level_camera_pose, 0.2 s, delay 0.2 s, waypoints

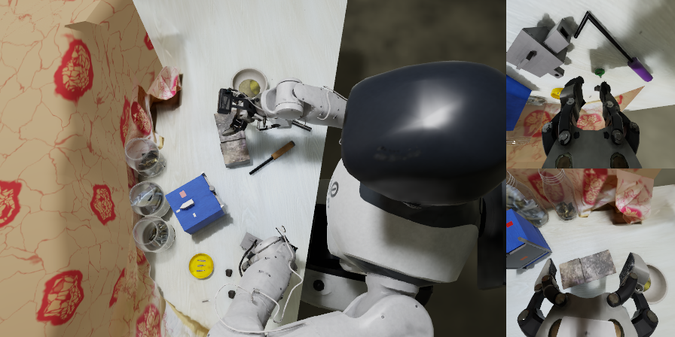R -94 1016 463, -81 58 5, 5 -1 100, 120. L 2 1147 -17, -22 97 -14, 53 -1 -85, 28. Camera 1206, 0 96 27, 100 0 0
R477754366419558505505499600120 L500787246478597486553499415028

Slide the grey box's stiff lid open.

L500785249481598491540499408027
